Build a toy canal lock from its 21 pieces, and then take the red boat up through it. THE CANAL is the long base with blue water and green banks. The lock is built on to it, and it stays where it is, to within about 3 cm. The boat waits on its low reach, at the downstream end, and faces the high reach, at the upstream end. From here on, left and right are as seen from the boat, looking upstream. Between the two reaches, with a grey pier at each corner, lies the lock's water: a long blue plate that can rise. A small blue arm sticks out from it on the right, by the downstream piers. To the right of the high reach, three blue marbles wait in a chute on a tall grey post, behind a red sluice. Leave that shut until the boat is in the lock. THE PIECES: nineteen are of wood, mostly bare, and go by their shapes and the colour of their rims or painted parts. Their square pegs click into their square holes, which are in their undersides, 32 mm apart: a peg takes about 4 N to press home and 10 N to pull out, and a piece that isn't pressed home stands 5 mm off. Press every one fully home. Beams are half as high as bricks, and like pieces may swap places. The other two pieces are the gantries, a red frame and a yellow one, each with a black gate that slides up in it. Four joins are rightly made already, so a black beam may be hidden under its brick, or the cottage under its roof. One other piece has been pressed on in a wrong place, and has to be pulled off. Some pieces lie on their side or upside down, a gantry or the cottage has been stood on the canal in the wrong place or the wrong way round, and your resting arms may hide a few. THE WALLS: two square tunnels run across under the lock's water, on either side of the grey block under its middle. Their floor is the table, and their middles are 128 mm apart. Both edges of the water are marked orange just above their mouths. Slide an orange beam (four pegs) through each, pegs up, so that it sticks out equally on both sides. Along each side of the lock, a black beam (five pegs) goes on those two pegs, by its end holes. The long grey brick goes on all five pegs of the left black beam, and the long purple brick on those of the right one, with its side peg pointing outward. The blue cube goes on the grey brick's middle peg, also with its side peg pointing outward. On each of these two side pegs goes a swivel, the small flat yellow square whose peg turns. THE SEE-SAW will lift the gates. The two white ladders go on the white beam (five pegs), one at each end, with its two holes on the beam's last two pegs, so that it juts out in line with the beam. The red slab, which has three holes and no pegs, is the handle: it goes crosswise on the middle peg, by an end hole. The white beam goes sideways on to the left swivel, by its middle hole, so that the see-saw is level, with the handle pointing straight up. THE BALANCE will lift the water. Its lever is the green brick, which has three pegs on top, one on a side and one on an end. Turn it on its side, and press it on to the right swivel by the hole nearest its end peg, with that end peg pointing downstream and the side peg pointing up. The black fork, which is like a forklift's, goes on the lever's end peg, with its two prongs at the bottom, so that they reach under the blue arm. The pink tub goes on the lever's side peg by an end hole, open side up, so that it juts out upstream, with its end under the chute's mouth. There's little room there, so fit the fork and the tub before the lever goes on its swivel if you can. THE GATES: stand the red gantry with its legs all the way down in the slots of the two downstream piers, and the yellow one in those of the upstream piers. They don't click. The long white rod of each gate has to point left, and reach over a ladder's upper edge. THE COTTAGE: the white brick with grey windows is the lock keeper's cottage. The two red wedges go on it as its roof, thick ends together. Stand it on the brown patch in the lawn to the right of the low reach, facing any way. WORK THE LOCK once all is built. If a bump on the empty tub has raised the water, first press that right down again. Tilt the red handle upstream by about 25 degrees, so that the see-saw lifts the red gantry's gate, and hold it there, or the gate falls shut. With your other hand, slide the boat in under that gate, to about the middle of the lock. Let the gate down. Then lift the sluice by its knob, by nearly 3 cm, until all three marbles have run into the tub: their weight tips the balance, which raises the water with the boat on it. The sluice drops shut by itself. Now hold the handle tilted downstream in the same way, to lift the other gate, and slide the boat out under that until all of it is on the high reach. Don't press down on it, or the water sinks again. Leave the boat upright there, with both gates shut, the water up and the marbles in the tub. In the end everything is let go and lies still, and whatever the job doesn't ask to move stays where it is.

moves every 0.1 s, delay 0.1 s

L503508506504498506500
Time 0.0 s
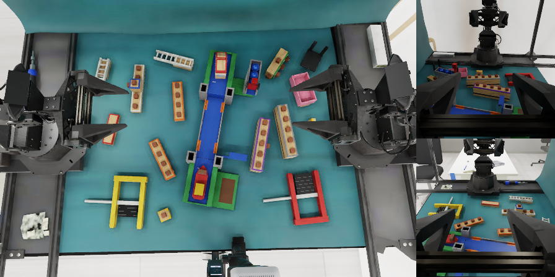C577 R546623293400502499499502600064 L463621294600497503503496400064

L506516512508496512500
L510529521513494519500
L513536527517493524500
L512549530519496531485
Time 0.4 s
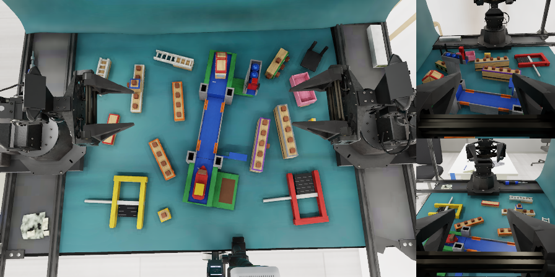C577 R546623293400502499499502600064 L467635300597523511508514401061

L509557529520499536485
L502558526518503538491
L499537518511505526500
L495539516506507527500
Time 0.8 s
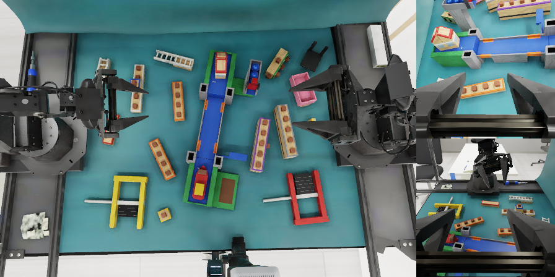C577 R546623293400503499499502600064 L467654306582555516494537407051

L492546511501513530500
L487556507499519535500
L485551498493526531500
L484546491488530528500
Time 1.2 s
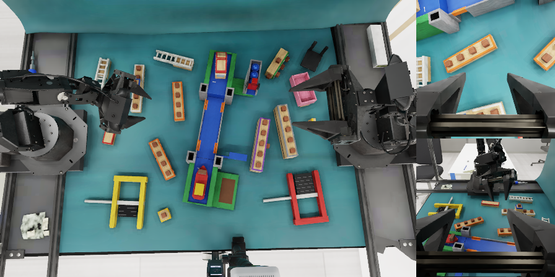C577 R546623293400503499499502600064 L461676308551586497452526416051

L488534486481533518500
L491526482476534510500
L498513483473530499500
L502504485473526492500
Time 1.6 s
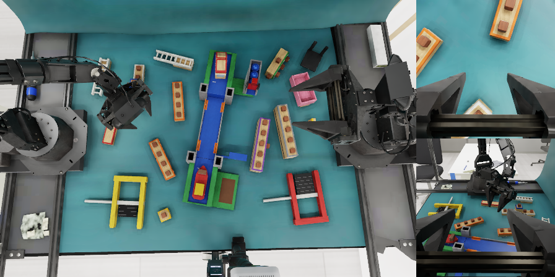C577 R546623293400503499499502600064 L457686302531587462421501439051

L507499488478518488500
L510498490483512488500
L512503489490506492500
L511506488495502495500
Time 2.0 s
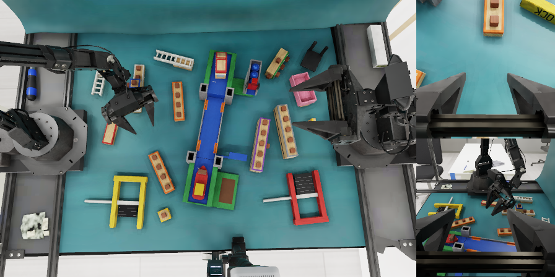C577 R546623293400503499499502600064 L458688298530573439411498455051

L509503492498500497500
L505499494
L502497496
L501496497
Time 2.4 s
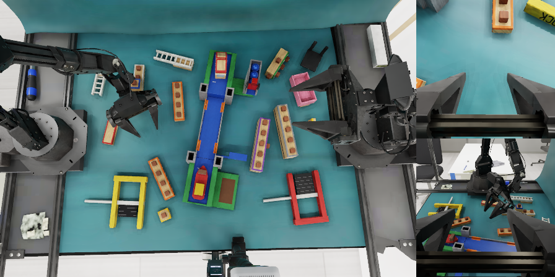C577 R546623293400503499499502600064 L460690297531572438411499454051

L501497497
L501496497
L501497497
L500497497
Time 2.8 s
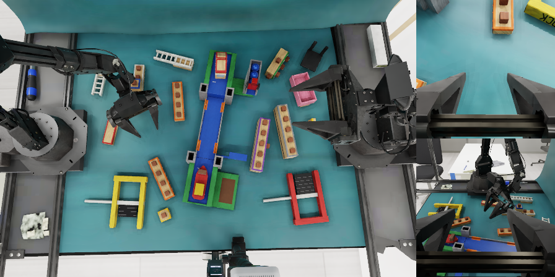C577 R546623293400503499499502600064 L460690296531572438411499454051

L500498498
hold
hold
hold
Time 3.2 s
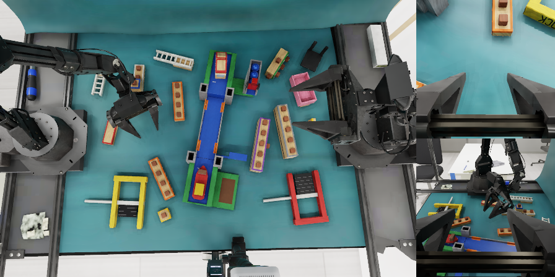C577 R546623293400503499499502600064 L460689296532571438411500454051

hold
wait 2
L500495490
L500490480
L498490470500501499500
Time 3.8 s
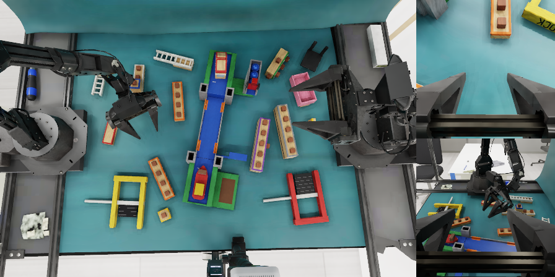C577 R546623293400503499499502600064 L460687293532571437411500455051

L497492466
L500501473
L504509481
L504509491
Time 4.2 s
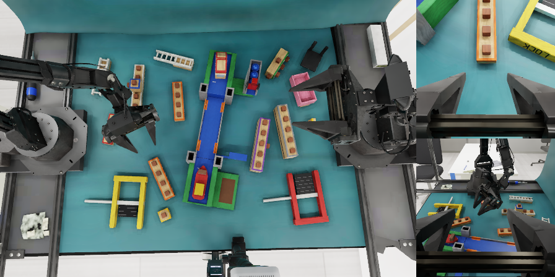C577 R546623293400503499499502600064 L460686283532571437410502456051

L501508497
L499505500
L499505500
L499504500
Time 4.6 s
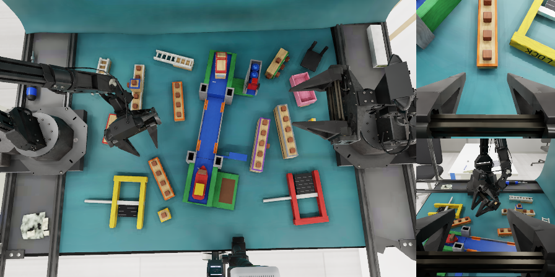C577 R546623293400503499499502600064 L461687282533571437410502456051

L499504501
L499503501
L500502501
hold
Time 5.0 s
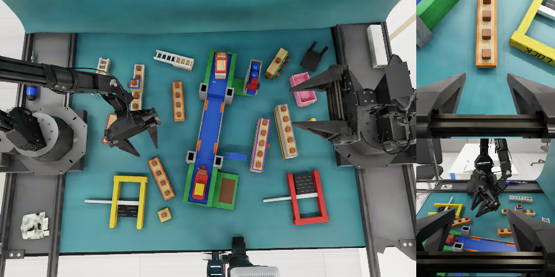C577 R546623293400503499499502600064 L460688282532571437410501455051

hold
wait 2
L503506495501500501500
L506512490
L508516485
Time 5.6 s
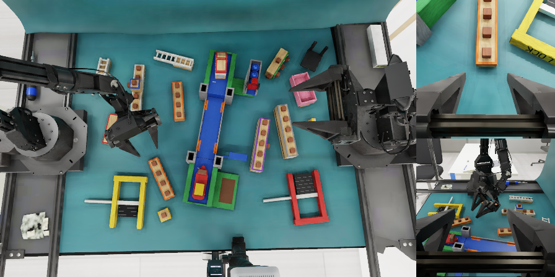C577 R546623293400503499499502600064 L461690281531572438411500455051

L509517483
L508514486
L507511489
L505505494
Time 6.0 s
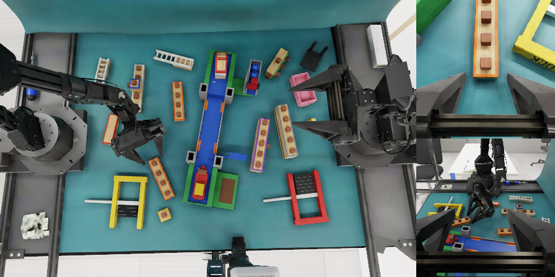C577 R546623293400503499499502600064 L463696276531572438411500455051

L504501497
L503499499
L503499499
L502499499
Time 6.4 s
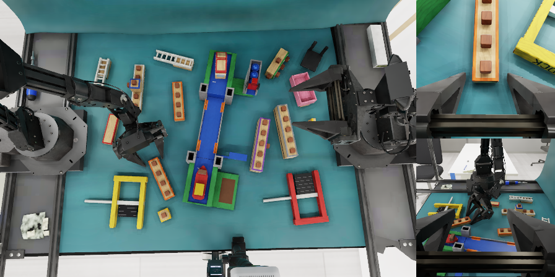C577 R546623293400503499499502600064 L463696275531572438411499455051

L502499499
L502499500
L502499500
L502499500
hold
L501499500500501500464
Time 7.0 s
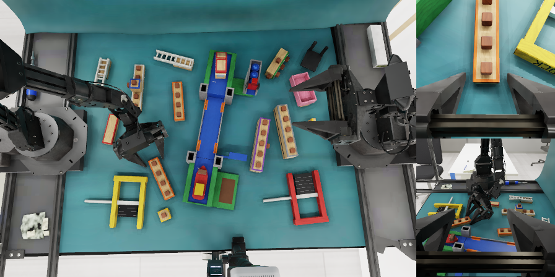C577 R546623293400503499499502600064 L464696275531572438411500455051

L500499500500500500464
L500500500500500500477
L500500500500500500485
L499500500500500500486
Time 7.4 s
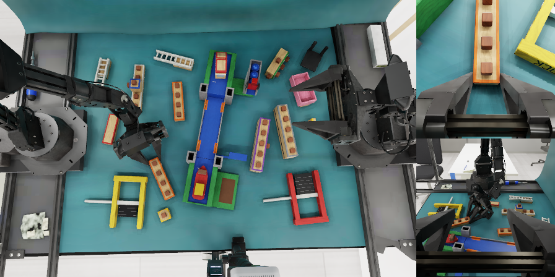C577 R546623293400503499499502600064 L464696275531572438410500456031

L500500500500500500486
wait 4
L500486500
L499471500
L498454501501500502490
L496446503502501504490
L488440511508497509490
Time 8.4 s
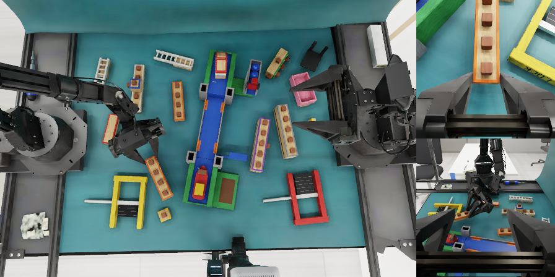C577 R546623293400503499499502600064 L462681276527574439412494453031

L480439520513493514490
L474453536522485515490
L472469548529478515490
L478484557531471509490
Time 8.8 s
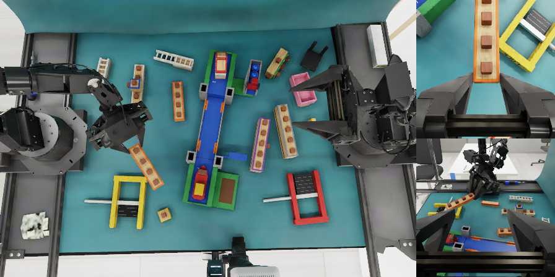C577 R546623293400503499499502600064 L454668285521589460423489437031

L485490560531467502490
L501494547522465488490
L511498533513466478490
L520506524506470473490
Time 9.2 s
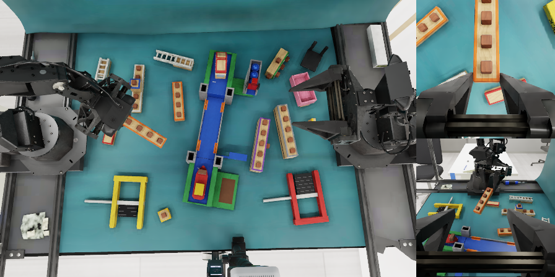C577 R546623293400503499499502600064 L453665303541591499463516408031

L523514522503472473490
L519522523504478479490
L514527523506484485490
L510528517505491491490
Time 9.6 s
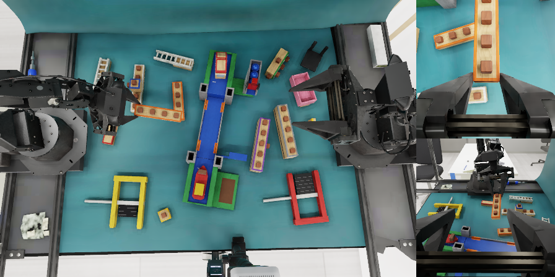C577 R546623293400503499499502600064 L459672311559579516493525403031

L508527511504496494490
L507523505502499495490
L506521500500500496490
L504517498499501496490
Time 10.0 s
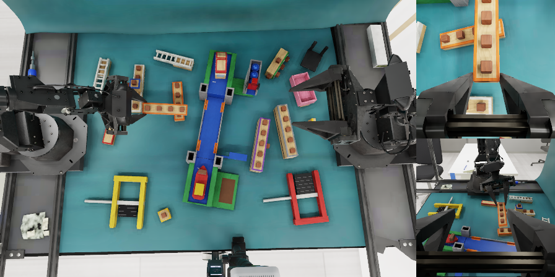C577 R546623293400503499499502600064 L461679312563576519497527404031

L503513496499501497490
L501511495498502497490
L501510494498503498490
L501509492498505498490
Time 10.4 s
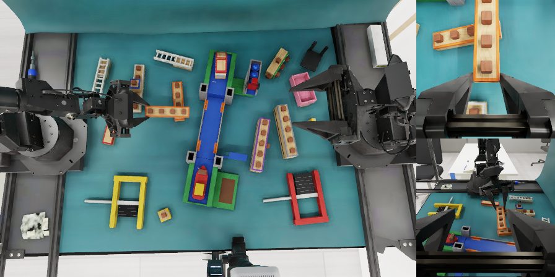C577 R546623293400503499499502600064 L462683311565574518498524403031

L501508492498505498490
L499508491498504499490
L499508492497503499490
L498509490496503499490
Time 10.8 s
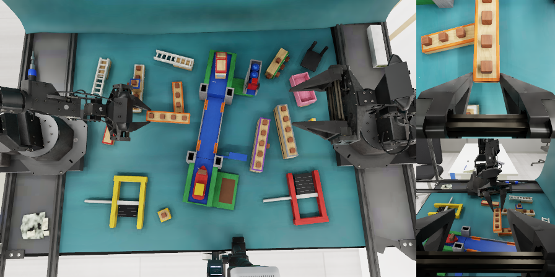C577 R546623293400503499499502600064 L462685308567573513494522403031

L498510488495504498490
L498511486494504498490
L497511486494503499490
L497509486493503499490
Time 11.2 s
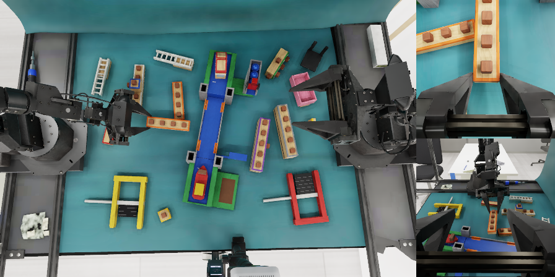C577 R546623293400503499499502600064 L462688304569573506491517402031

L497509485493503499490
L497508485493504499490
L495508486493503500490
L496507487494503500490
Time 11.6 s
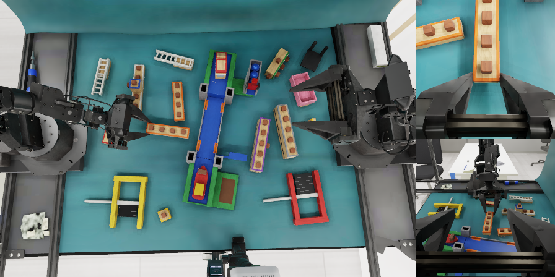C577 R546623293400503499499502600064 L461690299569572498487509401031

L497506488495503500490
L498505488495502500490
L498505488495502500490
L500505488495502500490
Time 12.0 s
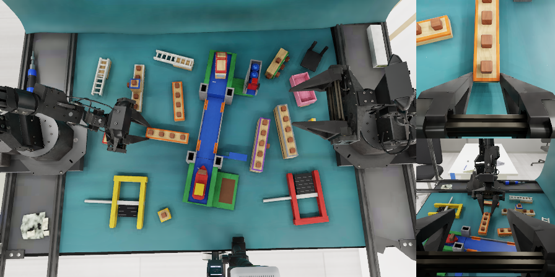C577 R546623293400503499499502600064 L461691296569572493485504401031

L502505490495502500490
L506503492497501500490
L511501494
L516499495
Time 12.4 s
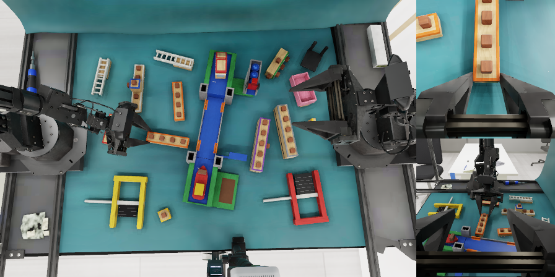C577 R546623293400503499499502600064 L462693294568572490485501401031

L518499496
L513499497
L508499498
L505499499
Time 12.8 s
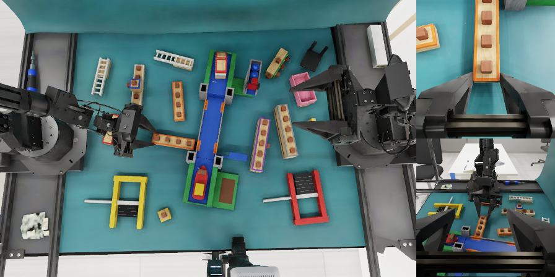C577 R546623293400503499499502600064 L466693293568572490485501401031

L503499499
L503499499
L503499499
L503499499
L502499499
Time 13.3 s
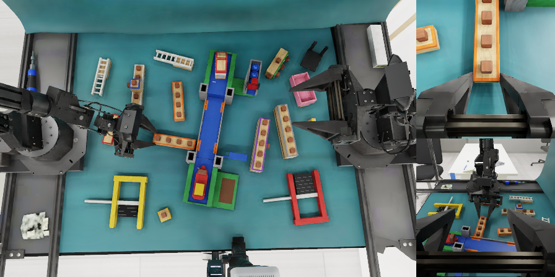C577 R546623293400503499499502600064 L466693293569572490485501401031

hold
hold
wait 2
L500502500
L500504500
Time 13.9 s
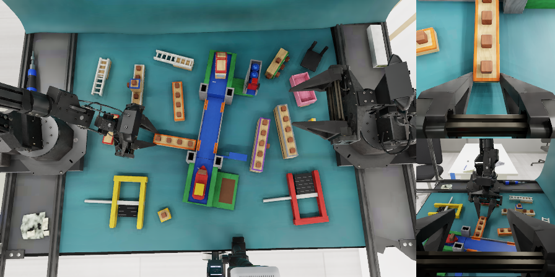C577 R546623293400503499499502600064 L466693293569572489484501401031

L500504500
L500505500
L499506500
L499507500499500501490
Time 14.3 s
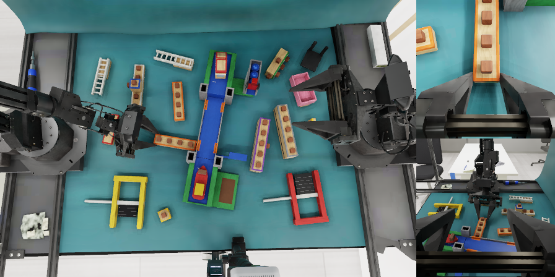C577 R546623293400503499499502600064 L467694293569572489484501401031

L500505501
L501503501
L502501501
L503500501
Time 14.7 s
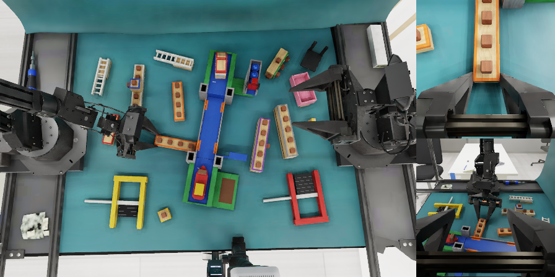C577 R546623293400503499499502600064 L467696292568572488483500401031

L505499501
L506500500
L508501499
L511500498
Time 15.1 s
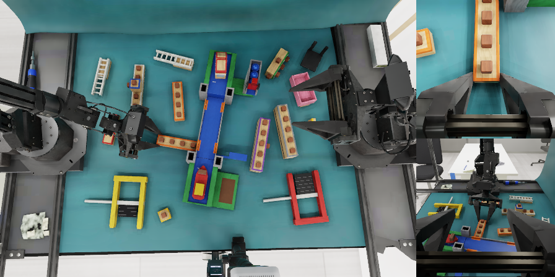C577 R546623293400503499499502600064 L469696292569572489483501401031

L514500497
L518500497
L521500497
L524499496
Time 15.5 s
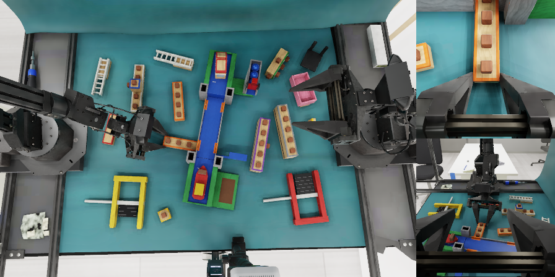C577 R546623293400503499499502600064 L475696291568572489483501401031

L524499496
L525499496
L523499496
L521500496
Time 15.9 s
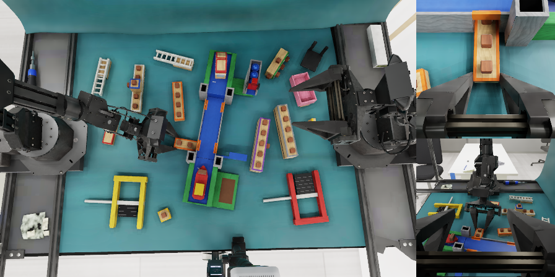C577 R546623293400503499499502600064 L484696290568572489483501401031

L517499498
L514498498
L510499499
L509498499
